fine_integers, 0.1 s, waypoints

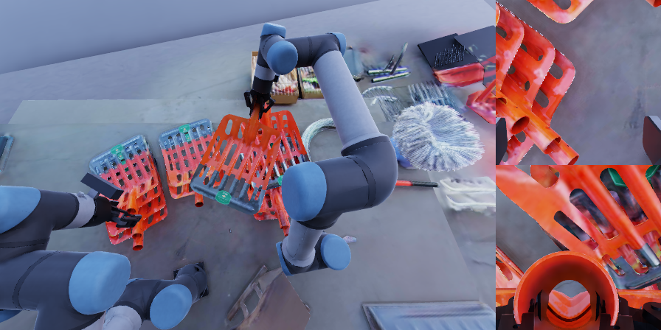R 612 -179 280, -37 27 -89, -62 -78 2, 26. L 329 340 356, 2 0 -100, -68 -73 -2, 85. Camera 209 -26 897, 29 -8 -95, -27 -96 0
61152,-17863,28047,-27611,9750,6871,2644,32944,34012,35590,-29123,11508,-310,8498

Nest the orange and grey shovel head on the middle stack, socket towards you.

60289,-14847,28298,-25979,12117,6599,2,32990,33990,35585,-29127,11502,-312,8500
